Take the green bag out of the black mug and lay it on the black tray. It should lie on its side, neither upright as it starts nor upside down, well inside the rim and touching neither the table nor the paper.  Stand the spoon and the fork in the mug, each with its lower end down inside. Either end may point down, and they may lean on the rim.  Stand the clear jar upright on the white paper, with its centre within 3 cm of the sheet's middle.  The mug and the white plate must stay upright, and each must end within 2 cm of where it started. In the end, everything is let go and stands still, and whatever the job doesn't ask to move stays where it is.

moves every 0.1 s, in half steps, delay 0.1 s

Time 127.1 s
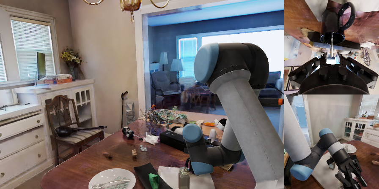C510 R569613485534552578408500540036

R389388440476518528500
R389404449473518529500
R394416456474518527500
R424440468482514520500
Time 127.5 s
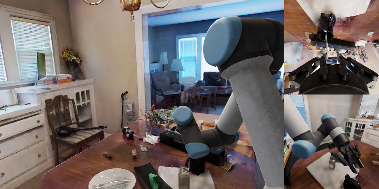C510 R557601479533562571411495546036

R451458478488508514500
R471474487493504508500
R484484491
R491490495
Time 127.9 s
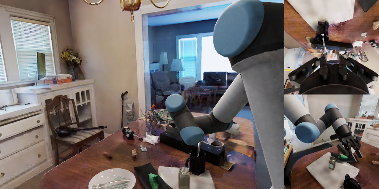C510 R550595476531569565414492550036

R495492497
R496494498
R498496499
hold
